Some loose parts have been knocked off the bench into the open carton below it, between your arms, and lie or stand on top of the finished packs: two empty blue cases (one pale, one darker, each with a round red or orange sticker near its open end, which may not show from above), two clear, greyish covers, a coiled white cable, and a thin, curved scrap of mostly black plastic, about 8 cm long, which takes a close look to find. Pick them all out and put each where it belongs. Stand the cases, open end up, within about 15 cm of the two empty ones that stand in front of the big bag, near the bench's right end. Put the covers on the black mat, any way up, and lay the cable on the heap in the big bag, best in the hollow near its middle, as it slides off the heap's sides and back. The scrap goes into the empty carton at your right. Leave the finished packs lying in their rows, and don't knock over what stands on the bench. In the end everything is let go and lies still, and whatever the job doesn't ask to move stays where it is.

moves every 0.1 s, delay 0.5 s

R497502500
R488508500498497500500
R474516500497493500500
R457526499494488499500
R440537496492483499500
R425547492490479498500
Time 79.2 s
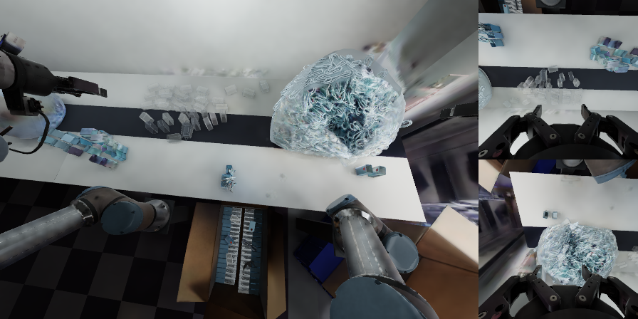C571 R643587317503588548400499507088 L380585344506588547400502509088

R413555484489475496500
R404561476488472495500
R400565466487470493500
R400567456487469491500
R404568447488468490500
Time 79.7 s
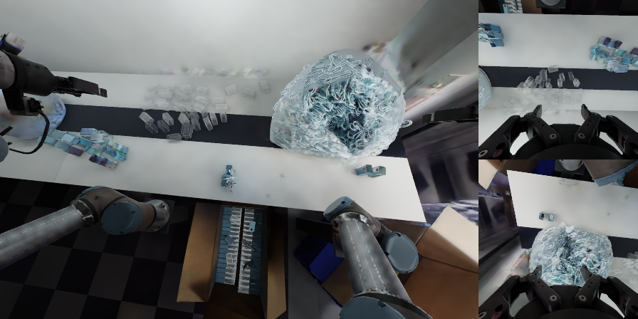C571 R634593317499590544400500498088 L380585344506588547400502509088

R412566440489468489500
R421563436491468488500
R433558435493470488500
R444552438494472488500
R456545444496476490500
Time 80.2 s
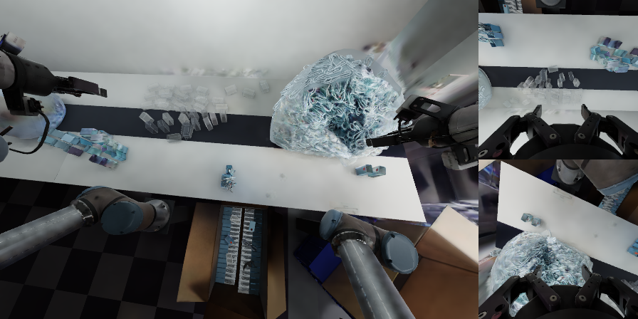C571 R606611309493595531405503470088 L380585344506588547400502509088

R467536453497480491500
R478526465498485494500
R486517477499491496500
R493510486499495498500
R496505493
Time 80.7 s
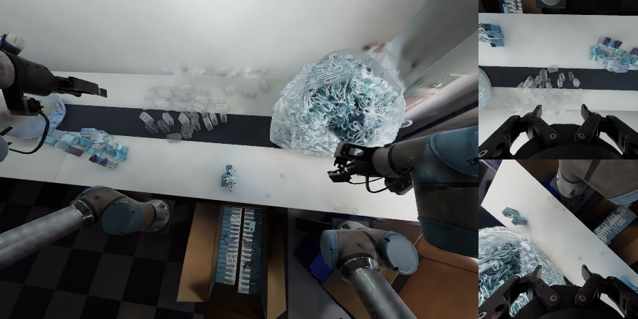C571 R583629291497598520420509441088 L380585344506588547400502509088

R498502497
hold
hold
hold
hold
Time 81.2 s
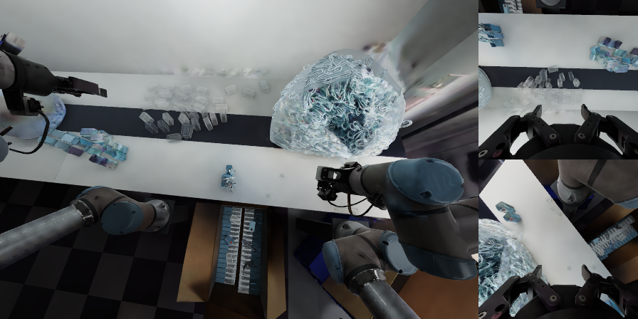C571 R576637281500598517430513429088 L380585344506588547400502509088

R498501501
R490504503500498500500
R477509507500496501500
R461515510501493501500
R442524510500491502500
R423533506500489503500
R405544498500487504500
R389555485499485504500
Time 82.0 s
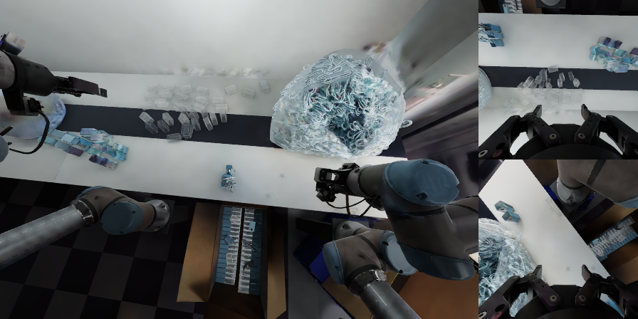C571 R575638280500599517431512429088 L380585344506588547400502509088

R410545483499488504500
R403555468499486504500
R398565449499485504500
R419554455499488503500
R412566435498487503500
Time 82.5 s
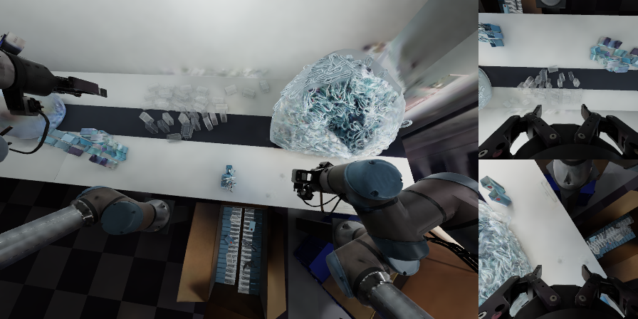C571 R557646282497599517438511422088 L380585344506588547400502509088

R412576414498485504500
R431562426498488503500
R433574406498487503500
R454555428498490502500
R456566408497489502500
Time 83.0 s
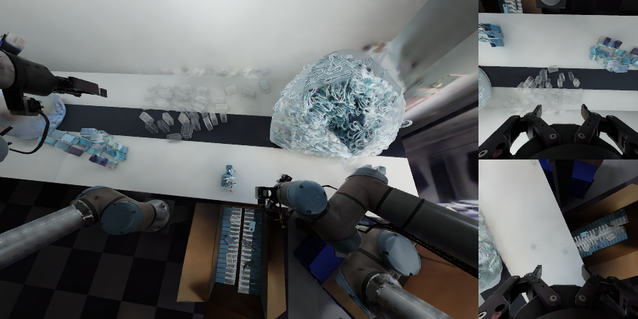C571 R528663272491599514449508414088 L380585344506588547400502509088

R462576392497487502500
R472562410497490502500
R479570397497489502500
R490571393497489502500
R495556415498491501500
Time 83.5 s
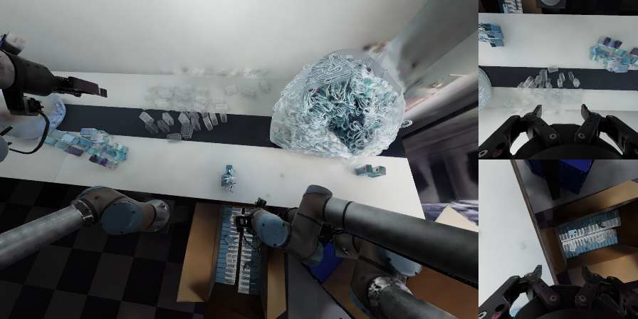C571 R507683249487599511461505408088 L380585344506588547400502509088

R503557413498491501500
R508553419498491501500
R511548427498492501500
R511539442498494501500
R508526461499496501500
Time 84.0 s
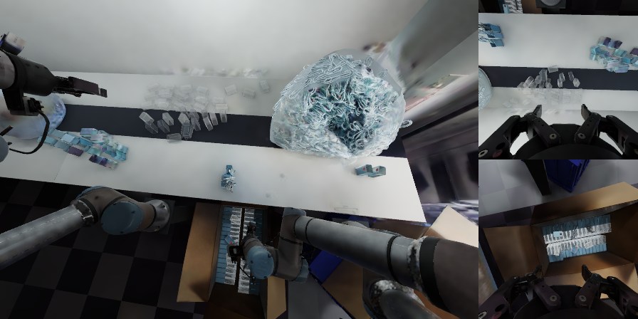C571 R499704219484599506472501404088 L380585344506588547400502509088

R505515477
R502507488
R500503494
R499501497
hold
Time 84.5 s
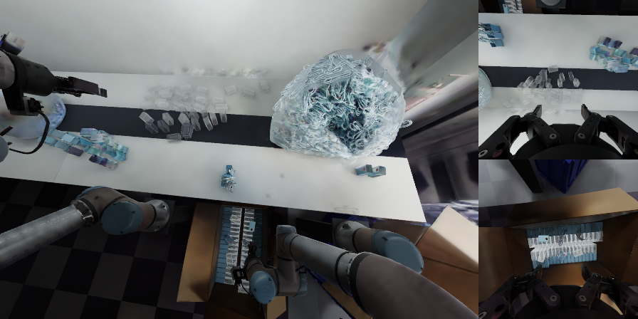C571 R502719196483599503480499402088 L380585344506588547400502509088

hold
hold
hold
hold
hold
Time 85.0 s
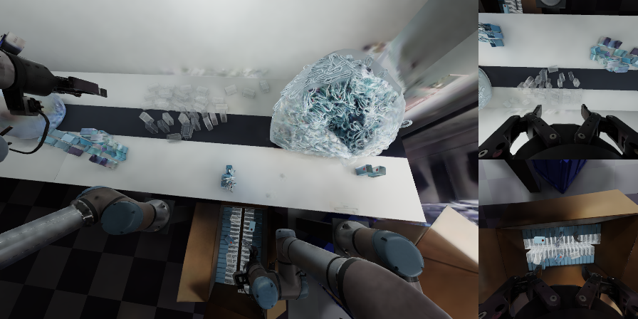C571 R503722191483599502482499402088 L380585344506588547400502509088

R498505499500499499500
R493519492500496496500
R487540481500492493500
R482568468500486488500
R480594455501482485500
R484619445501478482500
R490599454501482485500
R499611450501480484500
R509620449501479483500
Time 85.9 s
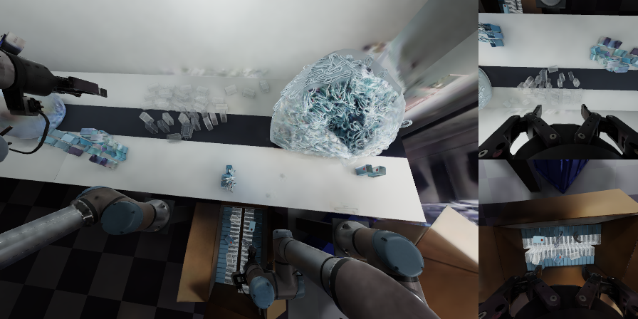C571 R501726190485599502484499401088 L380585344506588547400502509088

R511596459501483486500
R519604458501482485500
R526603461501483486500
R529598464501484486500
R527582471501487489500
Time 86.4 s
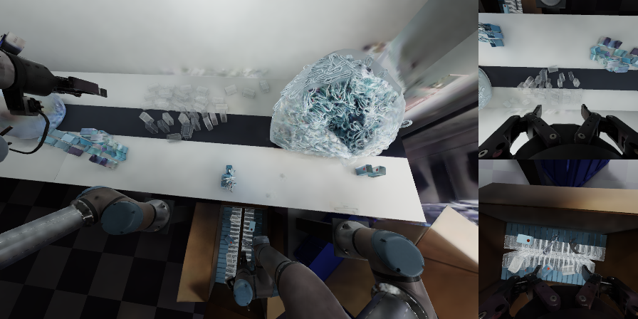C571 R496755176501600502504502400088 L380585344506588547400502509088

R521557480501491492500
R515535488501495495500
R509519493500497497500
R506509497
R504505498
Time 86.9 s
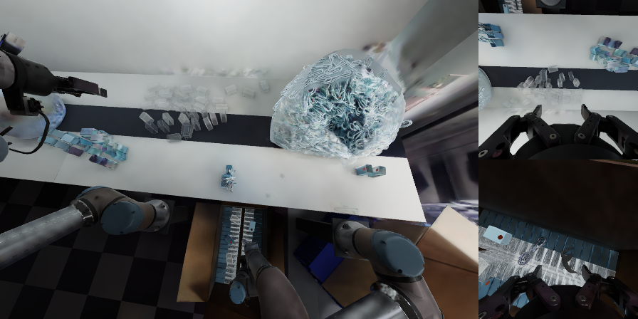C571 R501786164515599504522501402088 L380585344506588547400502509088

R503502499
R502501499
hold
hold
hold
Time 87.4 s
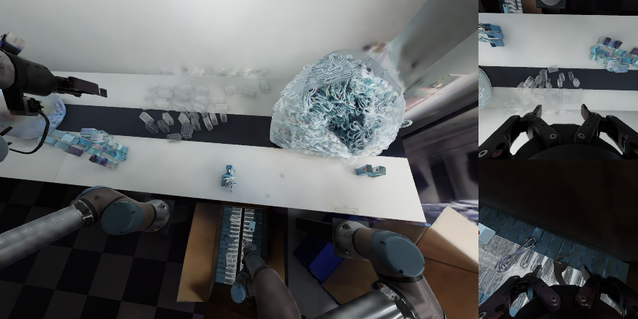C571 R505797160520598506528500404088 L380585344506588547400502509088

hold
R500505500500500501490
R500510500500499501490
R500514500500499501490
R500516500
R500513500
R500511500501499500460
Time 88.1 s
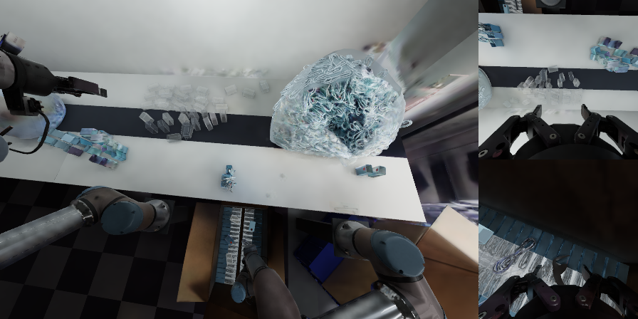C571 R506798160521598506528500404088 L380585344506588547400502509088

R500509500501499500460
R499506501501499500460
R500504501
R500502501500500500460
R500501501500500500460
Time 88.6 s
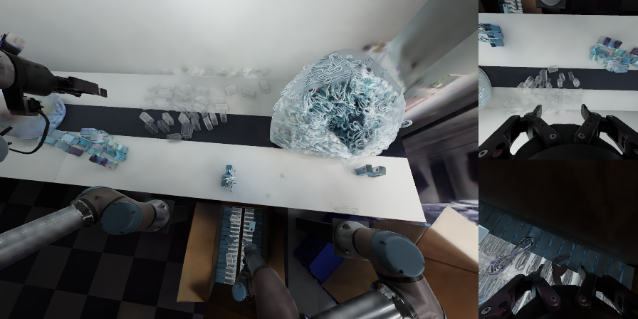C571 R506801160520598506529500404077 L380585344506588547400502509088

R500501500500500500460
R500501500500500500460
R500495500500500500460
R500488500
R500482500
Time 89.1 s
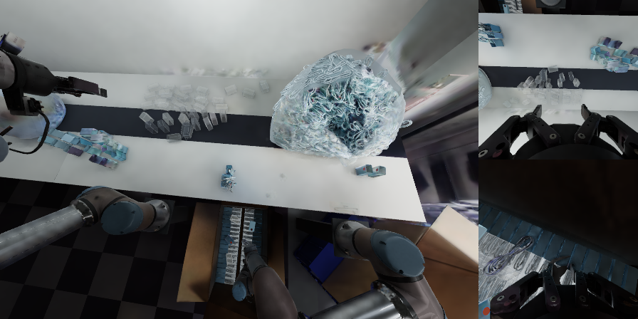C571 R506803160520598507530500405042 L380585344506588547400502509088

R499477500
R498474500
R498480500
R499485500
R499491500
R499495500
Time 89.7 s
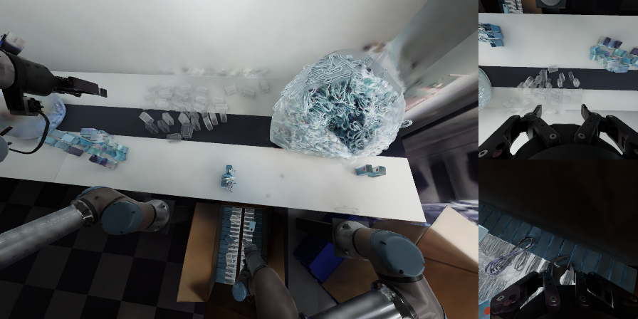C571 R506801160520598507530500405042 L380585344506588547400502509088

R499497500
R499497500
R499498500
R499498500
hold
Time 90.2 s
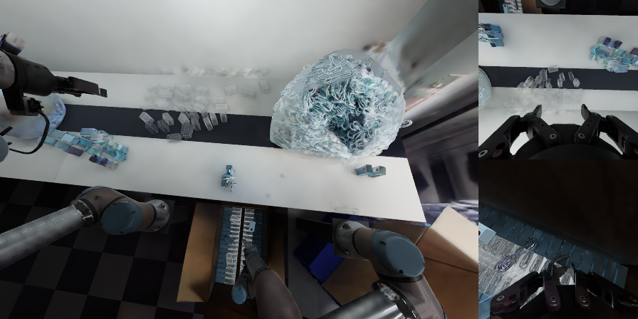C571 R506796160520598507530500405042 L380585344506588547400502509088

hold
hold
hold
hold
R500496499
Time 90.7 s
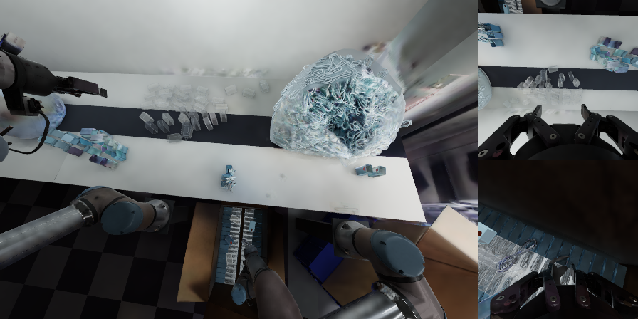C571 R506796160520598507530500405042 L380585344506588547400502509088

R498483496500499501490
R497463490499498502490
R498439484499497503490
R501415478499495504490
R507392474498493505490
R516374472498492506490
R516399478498493505490
R526391479498493506490
R538385480498492506490
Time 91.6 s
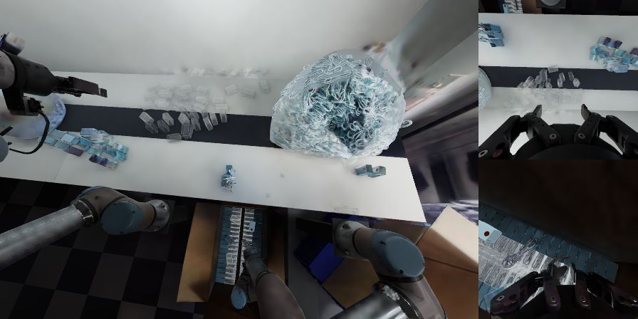C571 R505788158519598506531500405042 L380585344506588547400502509088

R552374482497491507490
R545399486498493506490
R556398490498492506490
R566402494497492506490
R578401499497491507490
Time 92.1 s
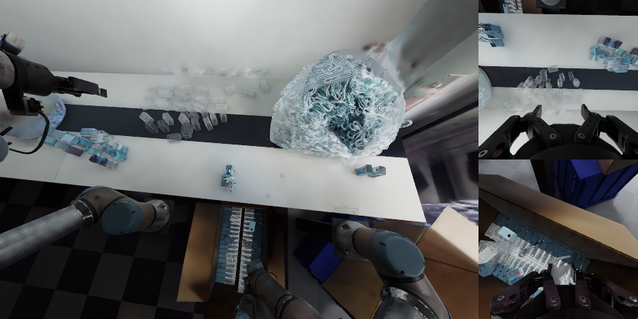C571 R509755151513599506537501407042 L380585344506588547400502509088

R564424501498493505490
R569430504498493505490
R570439508498493505490
R572444510497493505490
R570452512497493505490
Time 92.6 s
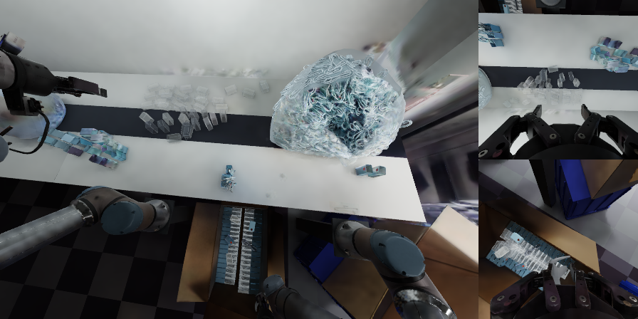C571 R524722147506600504545501411042 L380585344506588547400502509088

R561462512498494504490
R546474510498496503490
R531484507499497502490
R518492504
R510496502
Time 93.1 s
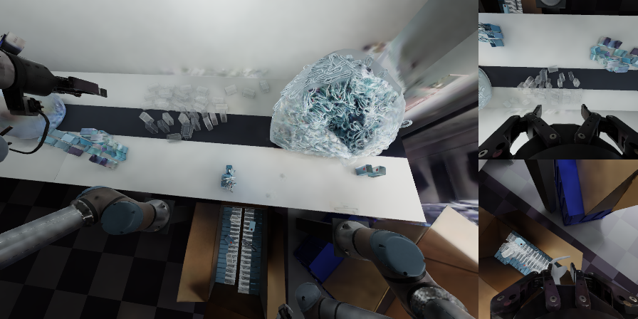C571 R544700149500600502551501414042 L380585344506588547400502509088

R505498500
R502499500
hold
hold
hold
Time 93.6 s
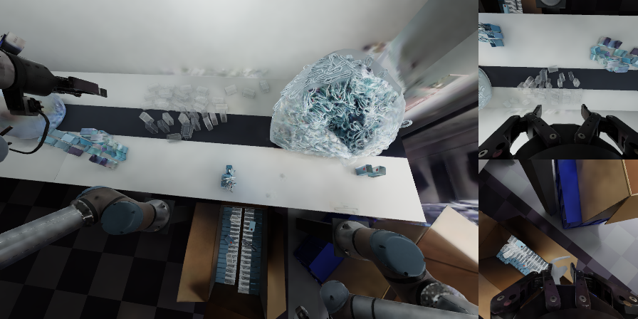C571 R557692151497600500555502416042 L380585344506588547400502509088

hold
R503501498
R510500492500496500490
R521500484500492499490
R535499474501486499490
R552498465501480499490
R568497458501474499490
R585496454501469499490
R601496454502464498490
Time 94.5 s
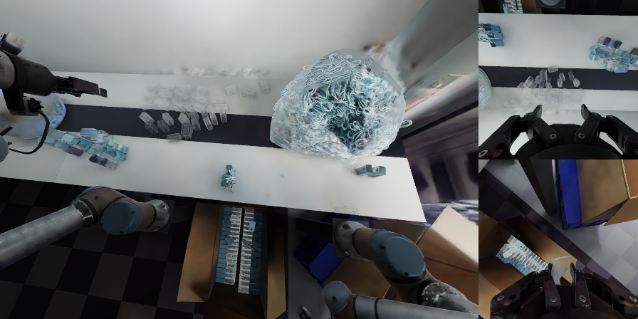C571 R559692151496600500556502417042 L380585344506588547400502509088

R616495458502460498490
R628495465502457498490
R601496476502466499490
R608495484502465499490
R616495494502462499490
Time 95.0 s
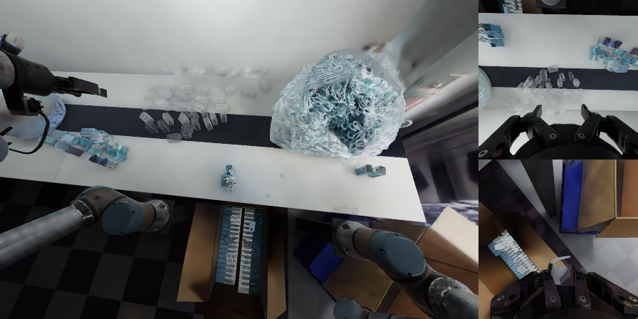C571 R576692141498600500573502431042 L380585344506588547400502509088

R629494505503458499490
R604495507502466499490
R609495518502464500490
R610495529502462500490
R617494540502459500490
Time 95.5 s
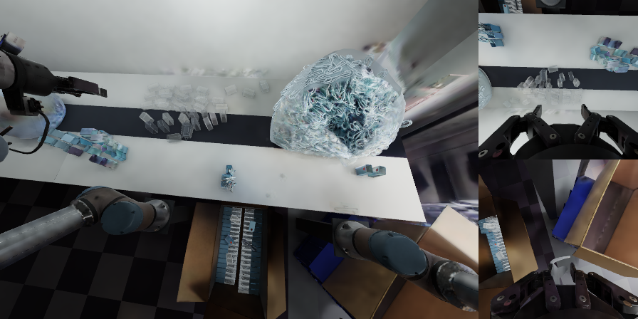C571 R610691131499600502594501465042 L380585344506588547400502509088

R619494552503457500490
R591495544502466500490
R585495550502467500490
R577495554502469500490
R574495558502468501490
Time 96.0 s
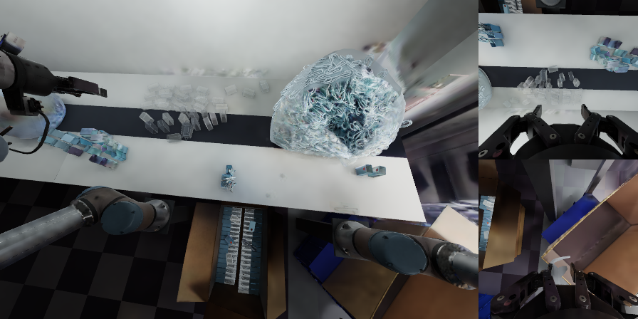C571 R644689135499600504600501503042 L380585344506588547400502509088

R568496560502470501490
R558496557502473501490
R546497549501477501490
R532497536501483500490
R520498523500489500490
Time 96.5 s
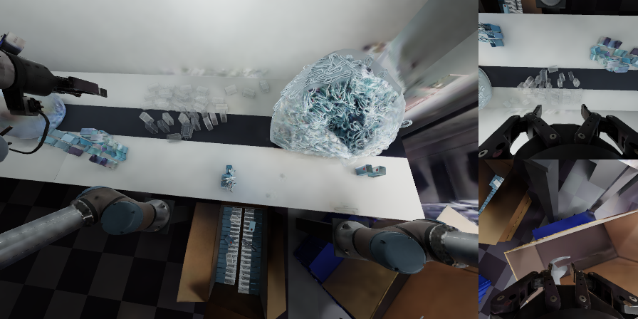C571 R673688150497600506592500540042 L380585344506588547400502509088

R512498513500494500490
R506499506
R503499502
R502499500
hold
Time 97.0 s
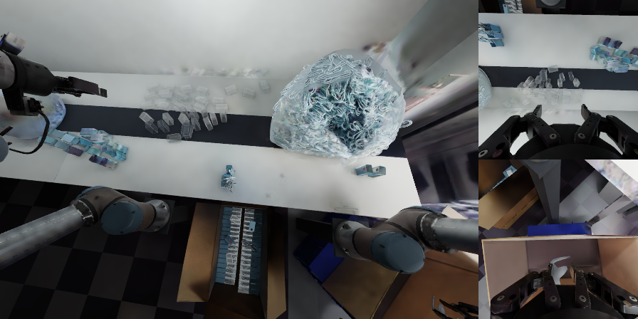C571 R689687166494600507578500563042 L380585344506588547400502509088

hold
hold
hold
hold
hold
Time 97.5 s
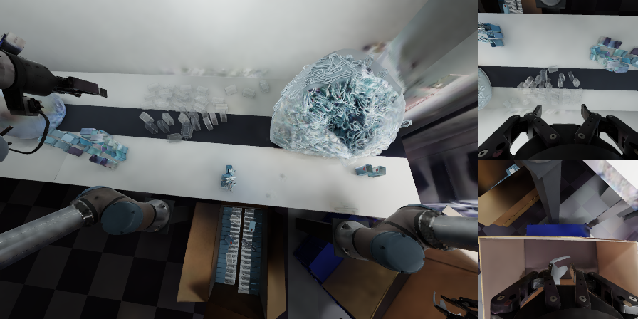C571 R691687168494600507575500566042 L380585344506588547400502509088

hold
R501502499
R504507494
R509516488
R516527480501500500490
R522540473
R527554467502500501490
R531570464
R533585464502500502490
R533599466502500502490
R531612472503500502490
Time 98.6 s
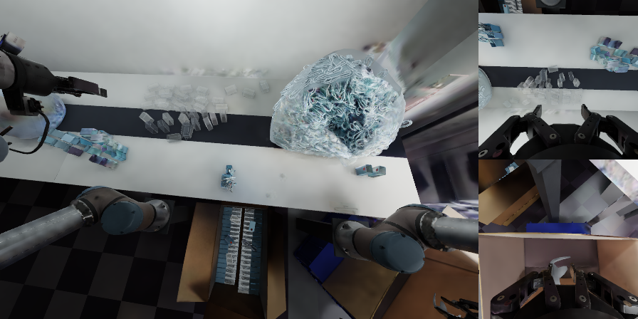C571 R693690165494600507575500566042 L380585344506588547400502509088

R527623479503500502490
R519597487
R515602495
R510605502502500502490
R506613508
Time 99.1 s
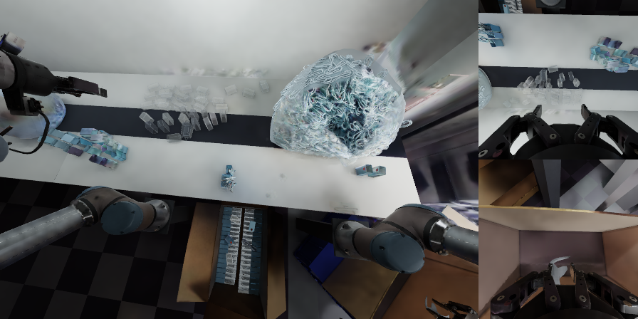C571 R702711155492599509575500566042 L380585344506588547400502509088

R502616515
R498612520502500502490
R495600522
R493583522
R494561518
